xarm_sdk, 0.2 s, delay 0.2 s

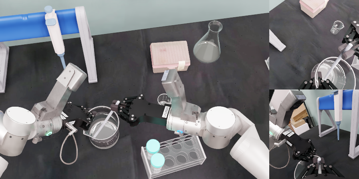R 525 46 151, 38 91 -13, 85 -41 -33, 6. L 534 110 101, 35 -58 -74, -76 -64 13, 6. Camera 168 44 985, 43 -6 -90, -13 -99 0
right.set_servo_cartesian([525.4, 46.2, 151.4, -111.8, -69.3, -2.2])
right.set_gripper_position(73)
left.set_servo_cartesian([534.0, 110.4, 101.4, 169.7, -41.5, -43.0])
left.set_gripper_position(75)

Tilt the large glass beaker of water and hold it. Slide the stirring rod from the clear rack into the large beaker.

right.set_servo_cartesian([529.9, 46.8, 150.4, -112.6, -68.2, -0.9])
right.set_gripper_position(0)
left.set_servo_cartesian([536.9, 113.8, 98.0, 167.9, -41.3, -41.7])
left.set_gripper_position(0)
